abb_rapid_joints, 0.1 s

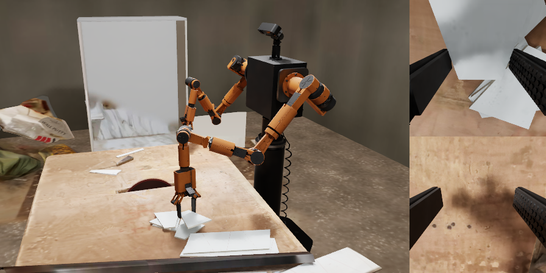R joints 121 -67 -84 -117 30 134 9, 366 -386 93, 23 3 -97, 1 -100 -3, 73. L joints -131 -88 115 -70 -14 109 -126, 592 381 52, 0 8 -100, 97 25 2, 60. Camera 980 1681 882, -32 -88 -34, -94 34 0
T_ROB_R: MoveAbsJ [120.6,-67.5,-84.4,-116.8,30.2,133.6,9.1], vmax, fine, tool0;
T_ROB_R: g_MoveTo 72.6;
T_ROB_L: MoveAbsJ [-131.3,-87.8,114.5,-69.9,-13.9,109.1,-126.2], vmax, fine, tool0;
T_ROB_L: g_MoveTo 60.0;

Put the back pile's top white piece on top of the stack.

T_ROB_L: MoveAbsJ [-132.1,-87.9,116.2,-68.3,-16.0,107.3,-116.6], vmax, fine, tool0;
T_ROB_L: g_MoveTo 40.7;
